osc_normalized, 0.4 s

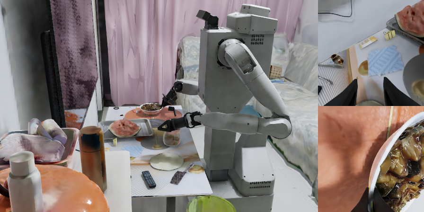R 319 -465 47, 61 3 -79, 79 4 61, 4. L 412 198 171, 90 -29 -34, -40 -85 -34, 34. Camera 617 1789 887, -11 -93 -34, -99 12 0

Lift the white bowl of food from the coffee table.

[-0.002, 0.012, 0.100, 0.006, 0.014, -0.003, 1.00, 0.000, 0.000, 0.000, 0.000, 0.000, 0.000, 0.21]
